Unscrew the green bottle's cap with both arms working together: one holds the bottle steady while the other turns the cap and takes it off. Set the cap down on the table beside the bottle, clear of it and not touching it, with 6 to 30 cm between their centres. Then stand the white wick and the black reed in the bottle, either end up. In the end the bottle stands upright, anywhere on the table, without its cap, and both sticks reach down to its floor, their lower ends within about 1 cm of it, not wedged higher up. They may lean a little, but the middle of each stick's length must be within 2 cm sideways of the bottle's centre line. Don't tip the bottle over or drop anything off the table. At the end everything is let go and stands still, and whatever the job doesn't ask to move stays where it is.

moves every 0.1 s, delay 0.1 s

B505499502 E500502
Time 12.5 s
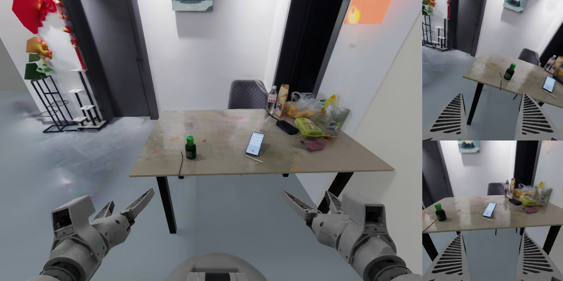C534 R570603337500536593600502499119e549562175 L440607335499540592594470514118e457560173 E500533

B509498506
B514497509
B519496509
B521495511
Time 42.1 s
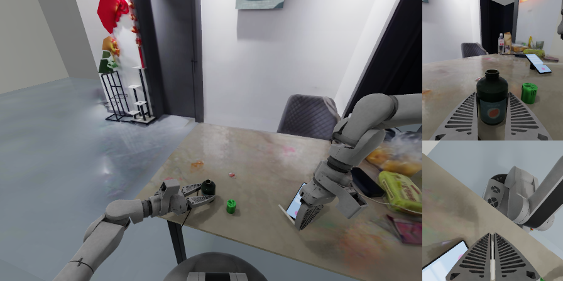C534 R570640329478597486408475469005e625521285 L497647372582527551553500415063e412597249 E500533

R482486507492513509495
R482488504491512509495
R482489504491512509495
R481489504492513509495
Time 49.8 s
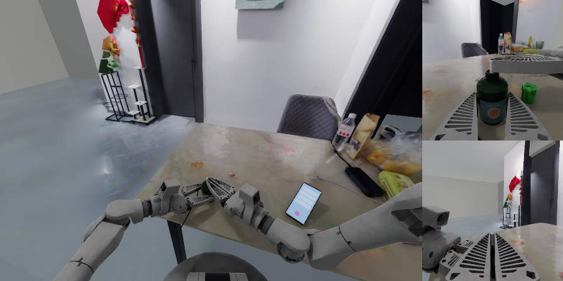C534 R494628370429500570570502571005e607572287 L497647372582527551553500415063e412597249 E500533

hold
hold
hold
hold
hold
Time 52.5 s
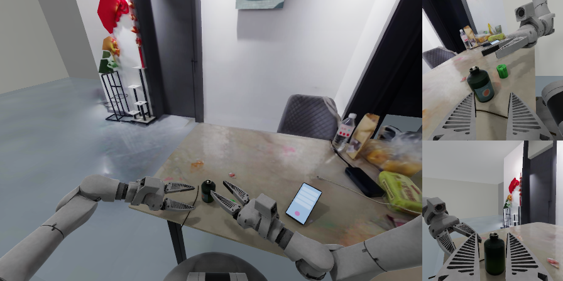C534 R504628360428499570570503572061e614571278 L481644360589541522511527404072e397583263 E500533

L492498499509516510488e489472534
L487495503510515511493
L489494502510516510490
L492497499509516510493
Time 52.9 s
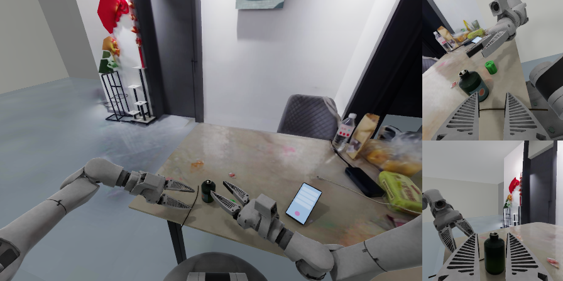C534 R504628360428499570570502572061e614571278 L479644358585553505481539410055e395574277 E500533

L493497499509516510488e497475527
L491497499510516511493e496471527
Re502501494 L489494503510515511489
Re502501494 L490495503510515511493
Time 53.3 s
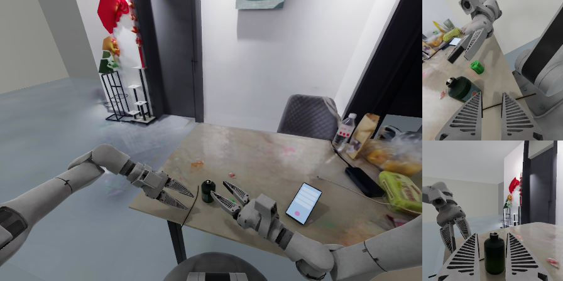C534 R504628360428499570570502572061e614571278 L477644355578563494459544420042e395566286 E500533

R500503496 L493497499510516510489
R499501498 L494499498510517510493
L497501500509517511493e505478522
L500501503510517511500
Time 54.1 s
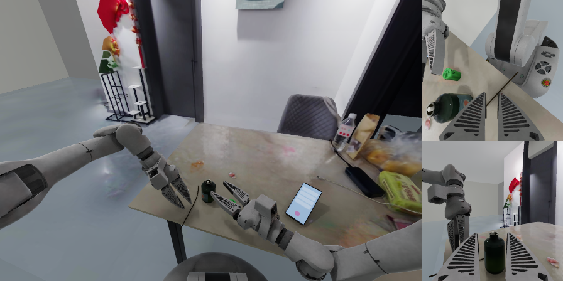C534 R504628360428499570570502572061e614572277 L475647354549586483416540462024e400553302 E500533

L505502504509517510500
L504502504509517510500
L504502504509517510500
L504503504509517510500
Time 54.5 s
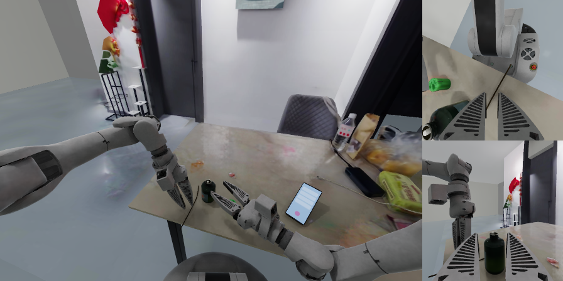C534 R504628360428499570570502572061e614572276 L476649355532593484406530487024e405548308 E500533

L504503504509517510500
L504504503509517510500e512486513
L504503504509517509500e512486512
L504501506509515508500
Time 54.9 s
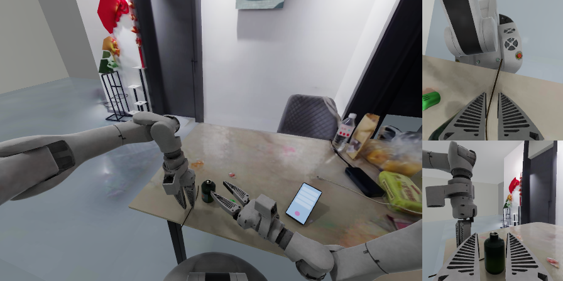C534 R504628360428499570570502572061e614572276 L476652356515598490402516512024e410545313 E500533

L504500504506510506500
Re502501495 L502503500504508505500e508488507
Re502501495 L501504501504508505500e508485508
R501502498 L502500507505507504500
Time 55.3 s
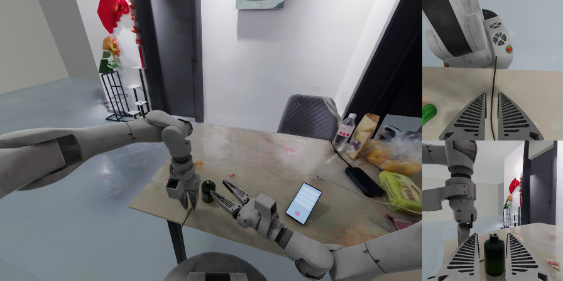C534 R504628360428499570570502572061e614572276 L477654356505600495404506527024e414542316 E500533

L503501506505507504500
L502502501503504503500
Le504492504
Le503492503
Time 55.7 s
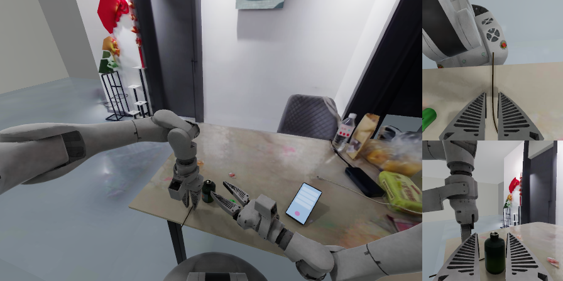C534 R504628360428499570570502572061e614572275 L478654357501600500406501534024e416540318 E500533

L500498505
L500499503
L500500502
hold
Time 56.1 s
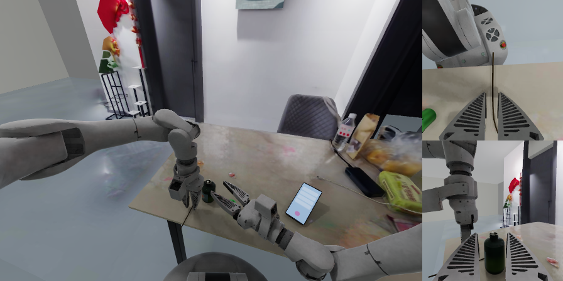C534 R504628360429499570570502571061e615572275 L478654357501600500406501534024e416538318 E500533

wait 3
L500501502
L501502504
L501502504
L501503501499500500495e507485506
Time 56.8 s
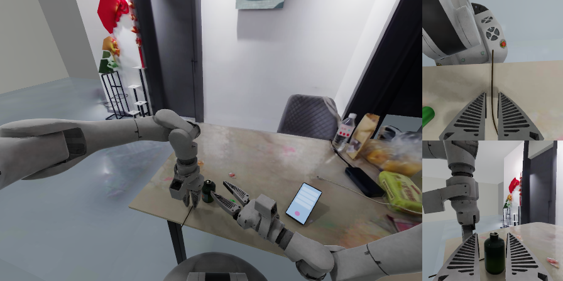C534 R504628360429499570570502571061e615572275 L478655358501600501406500534024e417538319 E500533

L500504499499500500495e507482506
L501497507501500500495
L501497505501500500495
L500500501500500500495
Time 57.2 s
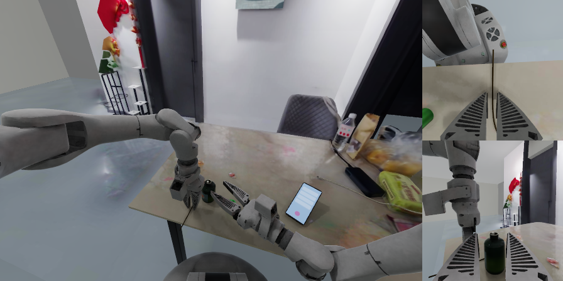C534 R504628360429499570570502571061e615572275 L479656358501600500406501534017e419534320 E500533

L499501500500500500495e503489502
L499502500e504487503
L501497505
L502498503
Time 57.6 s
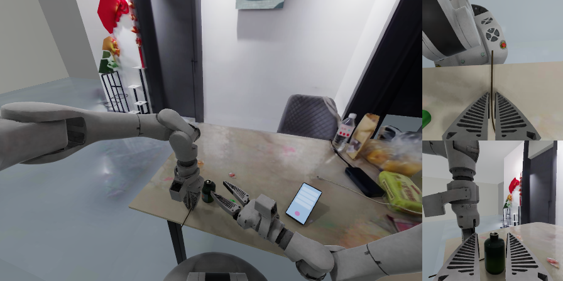C534 R504628360429499570570502571061e615572275 L478657358500600500406501534011e420531321 E500533

L501501500
hold
Le503493502
L500502499e504492502
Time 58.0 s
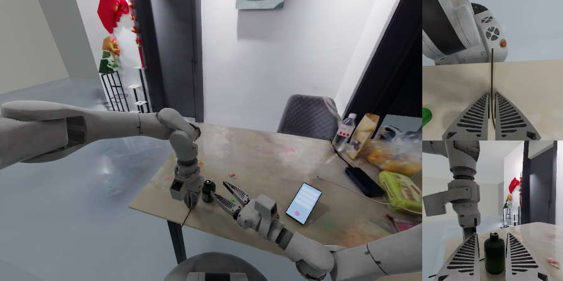C534 R504628360429499570570502571061e615572275 L478656359501600500406500534011e420531321 E500533

L500500500
hold
hold
hold
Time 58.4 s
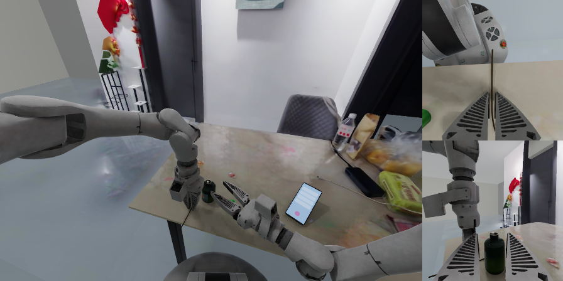C534 R504628360429499570570502571061e615572275 L478657358501600500406501534011e421529322 E500533

L500502500500500500495
L500504500500500500495
L499503500500500500495
L499502500
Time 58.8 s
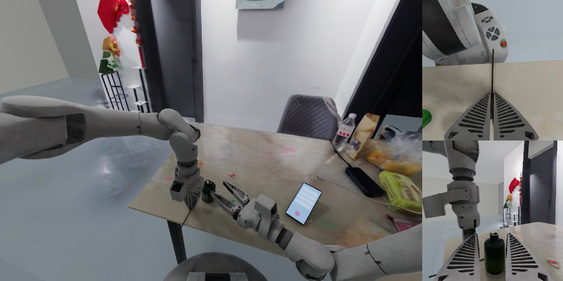C534 R504628360429499570570502571061e615572275 L478657358501600500406501534002e421529322 E500533

L499502500
L498502500
L498502500500500501509
L499502500
L499502500
L498502500
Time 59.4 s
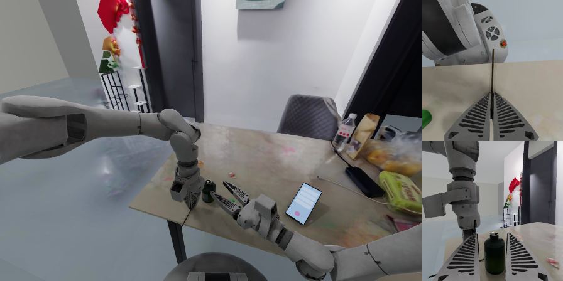C534 R504628360428499570570502572061e615572275 L479657358501600500406500534002e421529322 E500533

L498502500
L498502500
L498502500
L498502500
L498502500
L498502500
L498495500
L498488500
L500483500497496498500
L500483500496493496500
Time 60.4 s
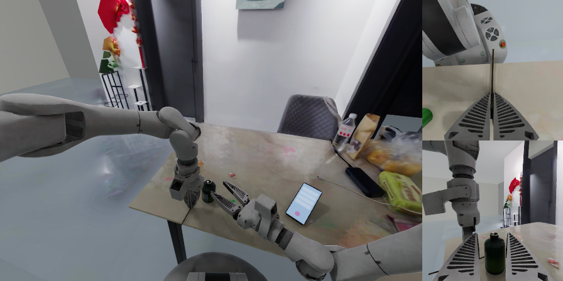C534 R504628360429499570570502571061e615572275 L478655358501600500406501533002e421528321 E500533

L498484502495490494500
L499484502494488493500
L500485502493488492500e493490497
L501485502494488492500e493490497
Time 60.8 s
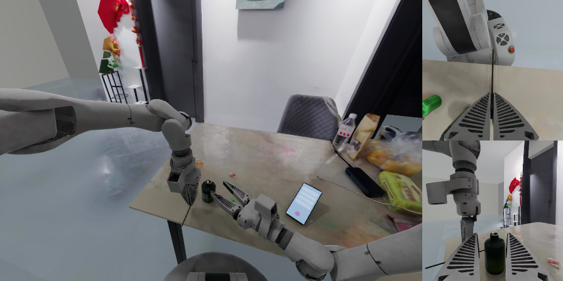C534 R504628360429499570570502571061e615572275 L479649358510599492402511519002e418525320 E500533

L499484503494488493500
L500484503494487492500
L499486502494488492500
L499486502494488492500
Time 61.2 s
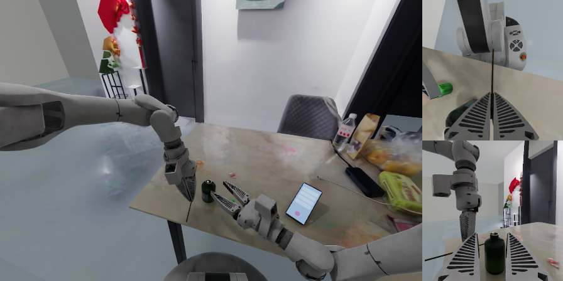C534 R504628360429499570570502571061e615572275 L479643358522597487403522501002e414523319 E500533

L500485502494488491500
L500485502494488491500
L500485502494488491500
L501486501493489491500
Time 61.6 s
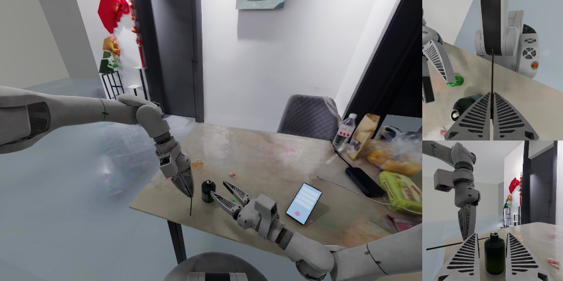C534 R504628360429499570570502571061e615572275 L479638359536592484407533483002e410523316 E500533

L500486501493489491500
L499487501494489491500
L499487501494489491500
L500486502493489491500
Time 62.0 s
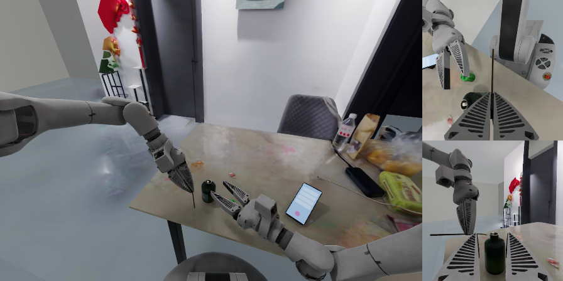C534 R504628360429499570570502571061e615572275 L480632360548586482415541468002e407523314 E500533

L500486502493489491500
L499487501494489491500
L499488501494489491500
L501487502494489490500
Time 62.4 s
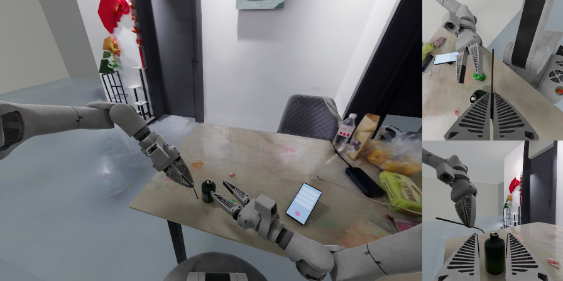C534 R504628360429499570570502571061e615572275 L481626361563576484428548450002e402525311 E500533

L502487503493489490500
L501487504493489490500
L500488504493489490500
L500488504493489490500
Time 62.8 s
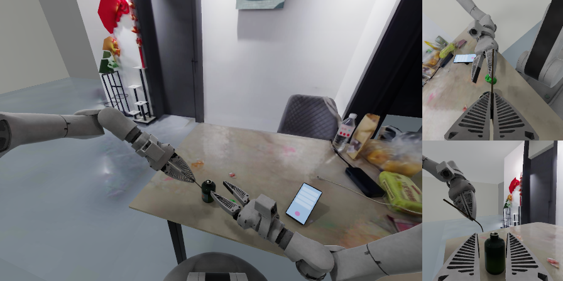C534 R504628360429499570570502571061e615572275 L482620362575565487444552436002e399527308 E500533

L500488505493489491500
L501488504494489490500
L503487504494490490500
L503487503493490490500
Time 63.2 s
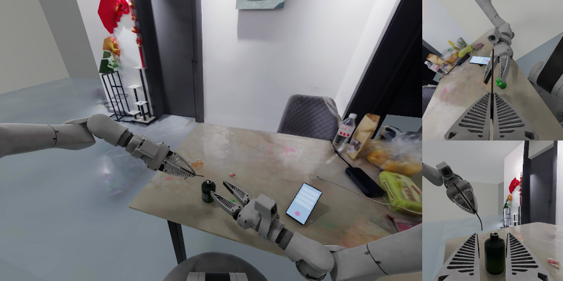C534 R504628360428499570570502571061e615572275 L483615364583555493459553425002e395529305 E500533

L503487504492490490500
L503488504492490489500
L504488505493490489500
L504488504493490490500
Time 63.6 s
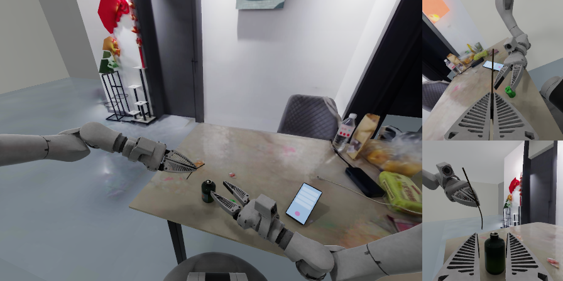C534 R504628360428499570570502571061e615572275 L484609366591540502480549415002e392532301 E500533

L504488505492491490500
L504488505492491489500e493510490
L505489505492491489500e494511489
L505490505492491489500
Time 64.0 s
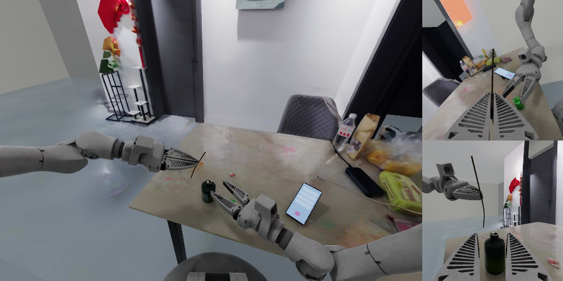C534 R504628360428499570570502571061e615572275 L486603368596527510498541409002e390535298 E500533

L505490506492491490500
L506488507492491489500
L507489506491491489500
L508491506491492489500
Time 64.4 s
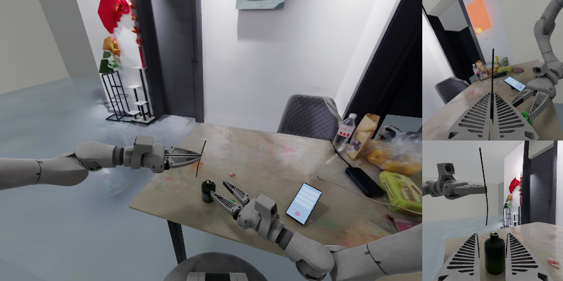C534 R504628360428499570570502571061e615572275 L489599371597515520515530406002e388538295 E500533

L508492507492492490500
L507496506493493492500
L506497504494495493500
L504500504495496495500
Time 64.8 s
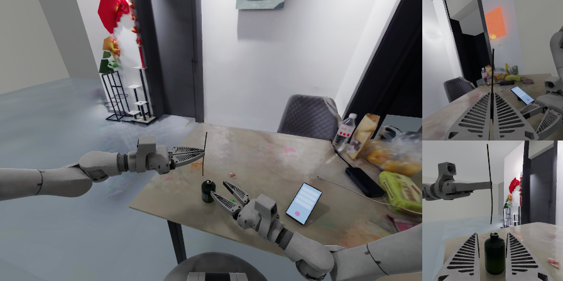C534 R504628360428499570570502572061e615572275 L491596373596506528526519405002e388540293 E500533

L504503503497497496500
L503504502497498496500
L503504502497498496500
L502504503498498497500
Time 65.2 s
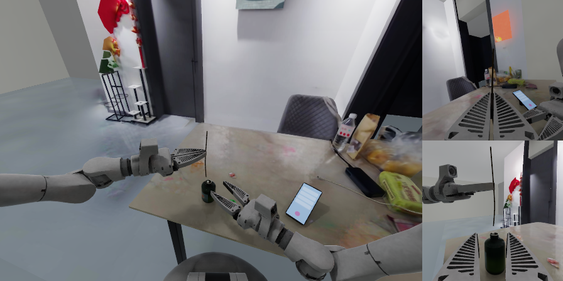C534 R504628360428499570570502572061e615572275 L493597374595502532532512406002e389542294 E500533

L502503503498497497500
L500501503499498497500
hold
hold
